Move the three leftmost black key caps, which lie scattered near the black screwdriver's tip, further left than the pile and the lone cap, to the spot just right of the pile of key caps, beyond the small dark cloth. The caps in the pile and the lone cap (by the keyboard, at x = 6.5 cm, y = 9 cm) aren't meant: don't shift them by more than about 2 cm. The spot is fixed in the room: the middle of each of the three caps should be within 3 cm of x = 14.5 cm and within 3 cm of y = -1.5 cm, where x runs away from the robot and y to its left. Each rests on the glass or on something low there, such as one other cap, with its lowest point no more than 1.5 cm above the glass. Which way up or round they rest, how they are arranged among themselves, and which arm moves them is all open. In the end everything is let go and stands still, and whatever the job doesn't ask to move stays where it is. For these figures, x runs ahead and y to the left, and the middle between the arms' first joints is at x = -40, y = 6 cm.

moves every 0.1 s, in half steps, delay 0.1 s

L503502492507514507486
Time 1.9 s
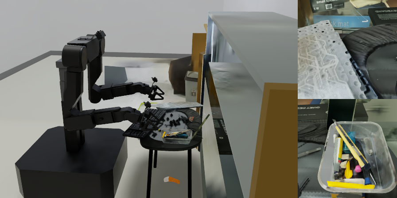C520 R516681637593535490489501401099e394679640 L529679750593534490490500401099e411678775

L504506479514528515486
R498504500 L514500480517532512478
L516502468518534514486
L515512458516534516479
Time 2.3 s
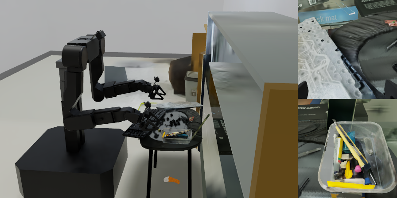C520 R516681637593535490489501401099e394679640 L530679746587544478472506404073e416676781

L516514462518534516487
L514518464518534518479
L516516466518534518486
L516518466518534518493
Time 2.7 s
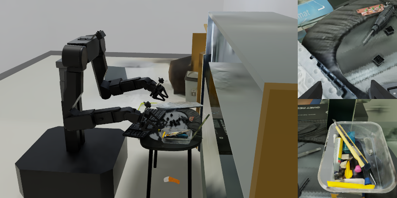C520 R516681637593535490489501401099e394679640 L533680737574557463449511415044e429673787

L516518468518532518500
L514522468518532518500
L514524468518532518500
L515528472518532518500
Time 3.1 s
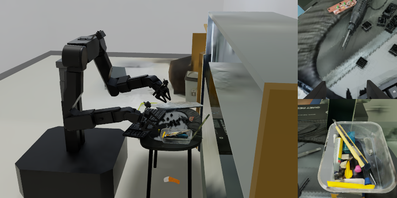C520 R516681637593535490489501401099e394679640 L536681729556569454428513432040e444668790

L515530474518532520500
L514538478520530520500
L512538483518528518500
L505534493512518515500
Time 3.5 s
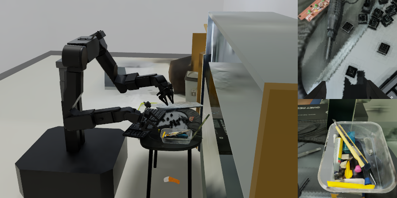C520 R516681637593535490489501401099e394679640 L538684721537579451413511452040e458661789

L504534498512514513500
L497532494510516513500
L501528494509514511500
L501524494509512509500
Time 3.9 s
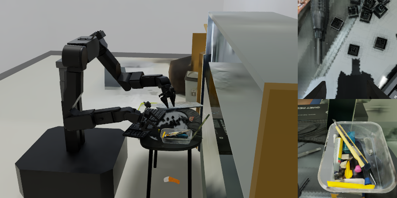C520 R516681637593535490489501401099e394679640 L540688720525585454407508464040e467656788

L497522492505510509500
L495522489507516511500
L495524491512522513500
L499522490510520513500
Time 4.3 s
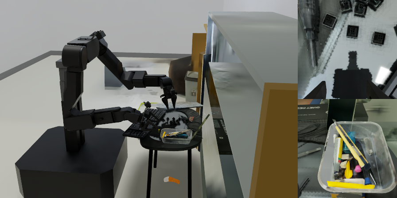C520 R516681637593535490489501401099e394679640 L539691719516588456404505474040e471653786

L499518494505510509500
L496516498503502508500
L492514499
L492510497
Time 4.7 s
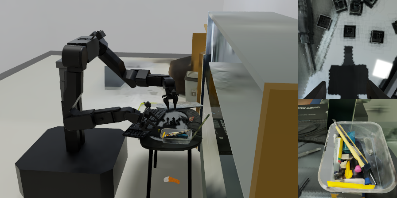C520 R516681637593535490489501401099e394679640 L540692719510590457402501480040e475649784

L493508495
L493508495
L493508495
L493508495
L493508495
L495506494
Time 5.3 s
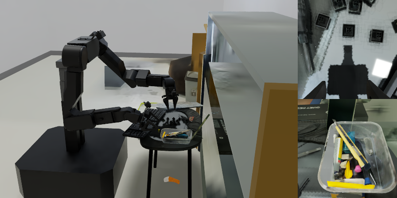C520 R516681637593535490489501401099e394679640 L540693719509590458402501480040e476649784

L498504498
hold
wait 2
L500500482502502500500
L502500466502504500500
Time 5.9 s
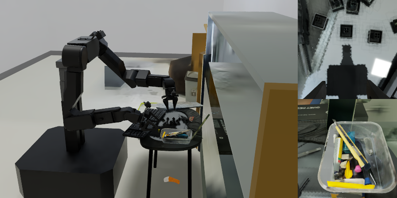C520 R516681637593535490489501401099e394679640 L539693718508590458402500480040e476649783

L502500451500506498496
L505502459500506498500
L503504473502504500500
L506504483504504500500
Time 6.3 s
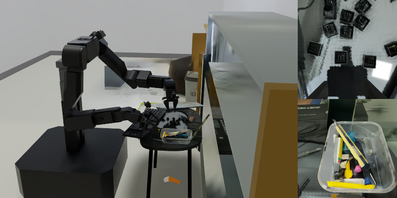C520 R516681637593535490489501401099e394679640 L539693709507590456401500484037e478649778

L504504485
L505504487
L503504488502502500500
L503504488
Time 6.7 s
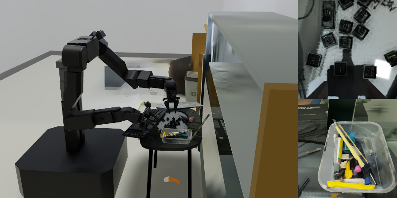C520 R516681637593535490489501401099e394679640 L540693706506590457401500486037e480648775

L505502487
L503504490502502500500
L502504496
hold
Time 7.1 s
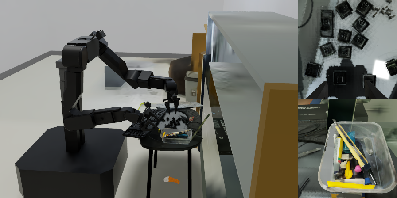C520 R516681637593535490489501401099e394679640 L540693703505590456401499488037e481648773

L502502504
L502502504
L502502504
hold
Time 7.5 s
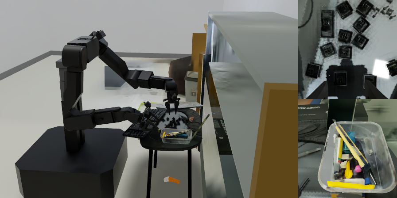C520 R516681637593535490489501401099e394679640 L540694703505590457401500488037e481648773

hold
hold
L500506500500500500494
L502512498500500500494
L502516498
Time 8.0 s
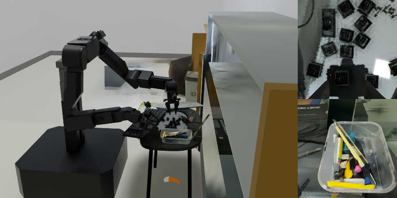C520 R516681637593535490489501401099e394679640 L541694704506590457401500488032e482647773

L502516496
L502514498500498500500
L502514498
L500512498
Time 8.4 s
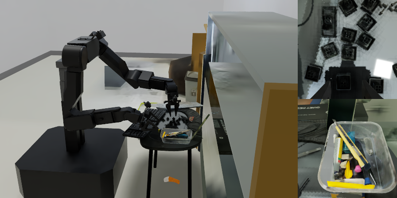C520 R516681637593535490489501401099e394679640 L541697703506590457401501487031e482647772

L498516498
L500516498
L498516498
L498516498
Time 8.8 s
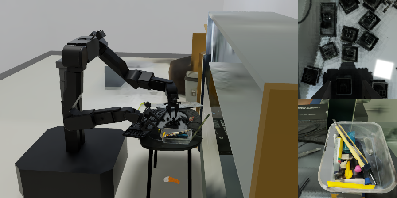C520 R516681637593535490489501401099e394679640 L541700703506590457401500487031e482647772

L500516498
L500516498
L500500500500500500500
L500500500
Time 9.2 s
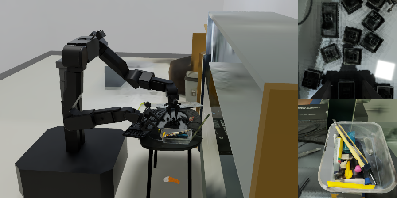C520 R516681637593535490489501401099e394679640 L542701703507590457401501488031e483647771

hold
hold
hold
L500500500498500500478
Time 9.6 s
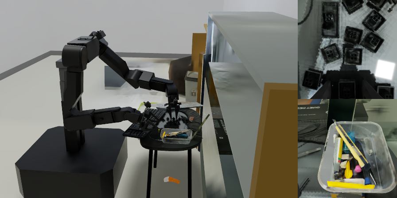C520 R516681637593535490489501401099e394679640 L542701703507590457401501488031e483646771

L500500500498500500478
L500502502500500500489
L500502502500500500494
L500502502502500500494
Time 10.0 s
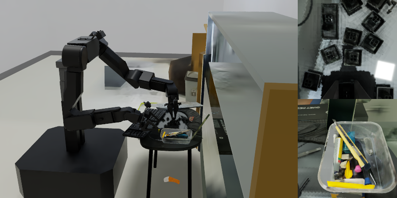C520 R516681637593535490489501401099e394679640 L542701702506590456401501488015e483646771

L498502502502500500494
L498478502
L498456500
L503440477
L511434458494498497490
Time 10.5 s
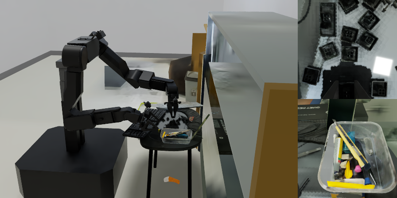C520 R516681637593535490489501401099e394679640 L542698703505591460401500488015e483646770

L510454432494498497490
L512466412491500495490
L508484414
L510498428500498502490
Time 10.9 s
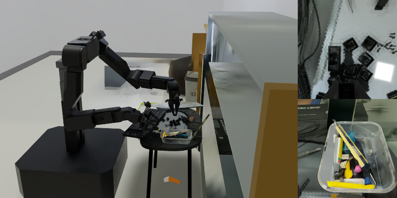C520 R516681637593535490489501401099e394679640 L544690688507589456401502487015e486644761

L509506437
L505506439
L501504458
L501520478
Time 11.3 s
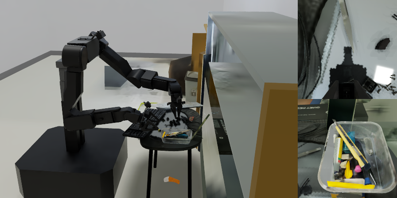C520 R516681637593535490489501401099e394679640 L545690677507590456401501486015e489640752

L503532492502498502490
L499534494
L499526492
L501518492
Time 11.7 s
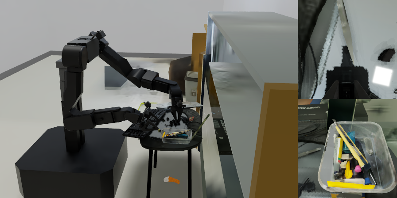C520 R516681637593535490489501401099e394679640 L545695674506590456401500486015e490638748

L502512496
L500512500
L500514500
L500516500
